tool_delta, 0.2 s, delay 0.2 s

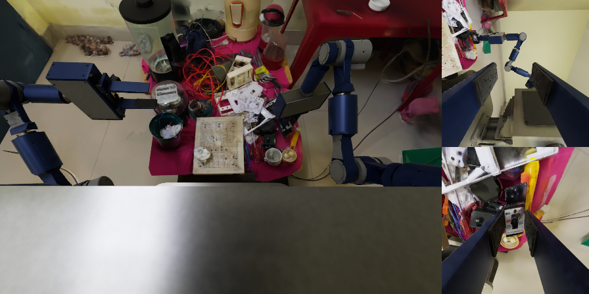R 250 625 379, 0 100 -2, 96 0 29, 26. L -176 365 297, 100 3 -1, 3 -100 -1, 50. Base. Head 0 66. Camera 723, 0 91 41, 100 0 0

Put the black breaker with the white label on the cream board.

R504486428500502499487 L500500500
